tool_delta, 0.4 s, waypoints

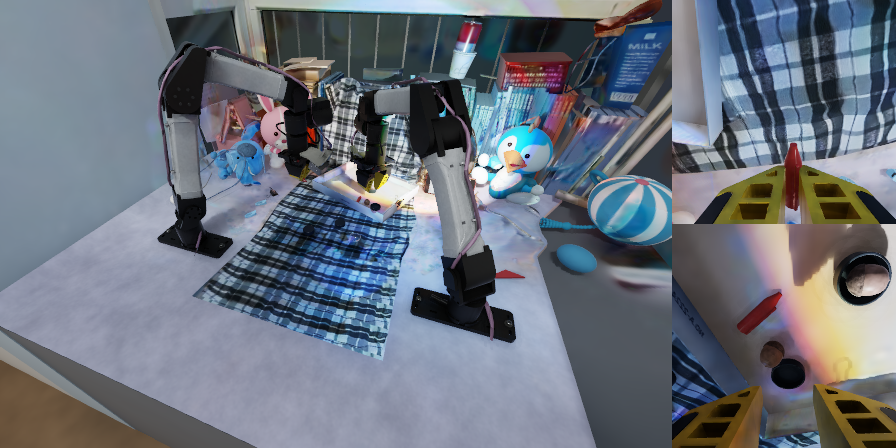R 105 469 746, -3 100 -8, 85 6 52, 30. L -108 442 762, 1 100 1, -53 1 -85, 7. Camera 532, 0 63 77, 100 1 0

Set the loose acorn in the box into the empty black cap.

R499489502504502472499 L495496501499499495493
